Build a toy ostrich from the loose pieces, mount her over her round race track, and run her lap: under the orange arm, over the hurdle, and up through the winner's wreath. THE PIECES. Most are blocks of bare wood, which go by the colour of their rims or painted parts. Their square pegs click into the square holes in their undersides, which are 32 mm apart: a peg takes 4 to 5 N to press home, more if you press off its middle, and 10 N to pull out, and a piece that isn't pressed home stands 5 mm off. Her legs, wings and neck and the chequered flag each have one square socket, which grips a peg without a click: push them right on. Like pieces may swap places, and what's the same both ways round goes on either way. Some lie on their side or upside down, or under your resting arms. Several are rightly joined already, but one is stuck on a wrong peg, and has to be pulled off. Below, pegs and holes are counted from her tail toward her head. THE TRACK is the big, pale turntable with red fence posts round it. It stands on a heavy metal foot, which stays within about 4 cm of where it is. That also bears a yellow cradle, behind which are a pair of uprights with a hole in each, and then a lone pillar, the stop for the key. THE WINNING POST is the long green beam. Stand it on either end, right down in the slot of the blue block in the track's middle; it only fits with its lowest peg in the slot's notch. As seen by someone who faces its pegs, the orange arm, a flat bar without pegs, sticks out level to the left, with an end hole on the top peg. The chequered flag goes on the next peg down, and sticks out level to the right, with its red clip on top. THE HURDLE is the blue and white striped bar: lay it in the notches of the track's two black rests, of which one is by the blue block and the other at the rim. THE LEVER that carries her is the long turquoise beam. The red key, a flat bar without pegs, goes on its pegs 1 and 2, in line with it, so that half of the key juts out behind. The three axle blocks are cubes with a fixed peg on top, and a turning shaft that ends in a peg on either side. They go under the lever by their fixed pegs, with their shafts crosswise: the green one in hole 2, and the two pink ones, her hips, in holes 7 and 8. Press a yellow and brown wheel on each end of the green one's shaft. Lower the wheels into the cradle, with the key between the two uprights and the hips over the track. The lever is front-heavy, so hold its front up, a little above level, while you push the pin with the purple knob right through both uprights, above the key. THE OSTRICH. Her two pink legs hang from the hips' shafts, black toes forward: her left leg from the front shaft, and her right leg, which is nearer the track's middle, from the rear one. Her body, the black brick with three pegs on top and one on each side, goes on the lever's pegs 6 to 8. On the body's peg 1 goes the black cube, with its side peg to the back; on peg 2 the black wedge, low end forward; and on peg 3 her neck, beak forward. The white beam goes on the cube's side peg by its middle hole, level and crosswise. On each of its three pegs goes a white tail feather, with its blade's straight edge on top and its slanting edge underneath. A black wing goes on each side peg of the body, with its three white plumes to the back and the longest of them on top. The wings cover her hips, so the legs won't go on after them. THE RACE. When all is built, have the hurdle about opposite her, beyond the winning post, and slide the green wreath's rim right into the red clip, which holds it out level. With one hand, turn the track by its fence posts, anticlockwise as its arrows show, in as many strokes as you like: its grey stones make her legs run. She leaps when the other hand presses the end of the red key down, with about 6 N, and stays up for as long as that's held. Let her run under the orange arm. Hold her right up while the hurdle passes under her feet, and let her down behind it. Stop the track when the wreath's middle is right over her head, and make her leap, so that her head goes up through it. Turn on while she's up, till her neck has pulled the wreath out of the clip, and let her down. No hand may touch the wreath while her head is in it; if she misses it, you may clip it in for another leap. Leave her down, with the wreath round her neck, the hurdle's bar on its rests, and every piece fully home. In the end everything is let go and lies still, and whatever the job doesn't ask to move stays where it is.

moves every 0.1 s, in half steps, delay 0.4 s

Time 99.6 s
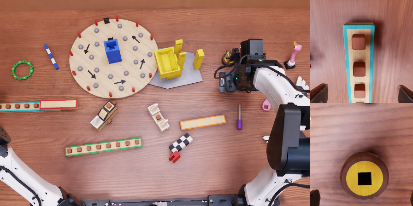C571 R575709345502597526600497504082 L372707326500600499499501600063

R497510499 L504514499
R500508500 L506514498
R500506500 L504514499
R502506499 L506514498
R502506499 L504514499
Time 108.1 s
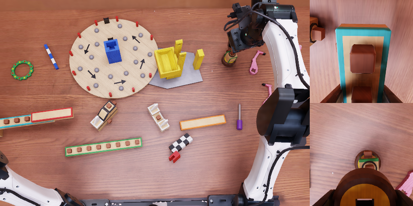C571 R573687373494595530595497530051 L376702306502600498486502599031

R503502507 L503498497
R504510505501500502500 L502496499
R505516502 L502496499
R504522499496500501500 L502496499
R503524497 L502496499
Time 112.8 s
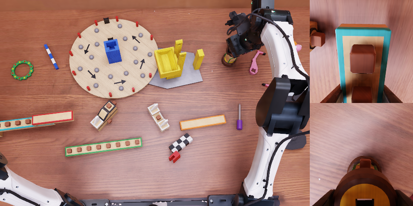C571 R576699374489596524592501540051 L376704304503600498487502599031

R500504500 L498494501
R502504499 L499494503
R500504500 L499494503
L497494503
L496494501
L496494501
L497494503
L497494503
R502504499 L497494503
R504506500 L497494503
R504504499 L497494503
L496496501
L496496501
L499496503
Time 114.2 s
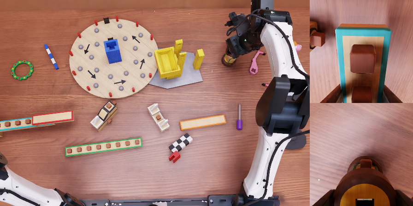C571 R576700374488596524592501540051 L376704304503600498487502599031

L498496501
L498496501
L498496501
L498496501
L498496501
L498496501
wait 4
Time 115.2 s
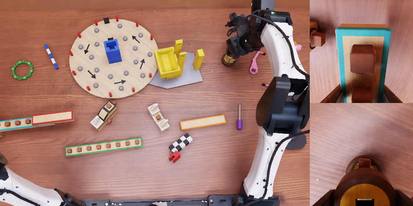C571 R576700374488596524592501540051 L376703304502600498487502599031

R500504500497500499500
R500508500
R500510500
R500512500
R500512500
R499512498
R500510500
R500508500499500498500
R500534483489500498500
R501556470480500499500
R502570459473500497500
R502570459473500497500
R501538485489500498500
R500506506502500499500
R500506504
R500508500
R500510500
R500510500
R499510498
R499510498
R499510498
R499510498
R499510498
R499510498
R499510498
R499510498
R499510498
R501536485491500499500
R498564473483500500500
R498574467479500501500
R488576456474498504500
R476580443468496506500
R471574457474496505500
R471564479483496506500
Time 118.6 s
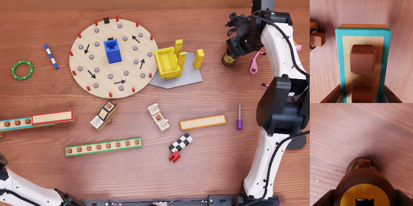C571 R576700374488596525592501540051 L376703304502600498487502599031

R486560490488498502500
R501560497491500499500
R514564486485504495500
R529570474479506491500
R518576452472504493500
R508582435464502496500
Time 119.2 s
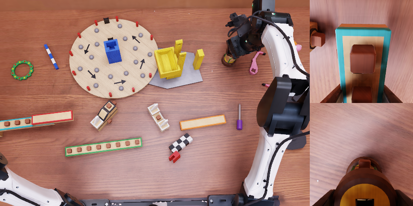C571 R576700375487596525592502540051 L376703304502600498487502599031

R493578441466500500500
R476574447469496503500
R486572458475498501500
R505568468478502498500
R504536483488502496500
R502508495497500497500
R499510492
R500512489495500498500
R500512489495500498500
R500512489495500498500
R498512490495500498500
R498512490495500498500
R498512490495500498500
R498512490495500498500
R498512490495500498500
R500512489495500498500
R503512490495500498500
R503512490495500498500
R501512491495500498500
R500492489495500498500
R500472489495500498500
R512472491493510498500
R520474501496516500500
R525478510497520499500
R529480508497522499500
R525478510501518497500
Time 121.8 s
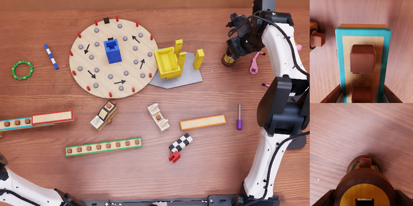C571 R576700372486597521592504539051 L376703304502600498487502599031

R518476513504512499500
R508474514507508495500
R501474515510504492500
R496474512510502492500
R493474511510500492500
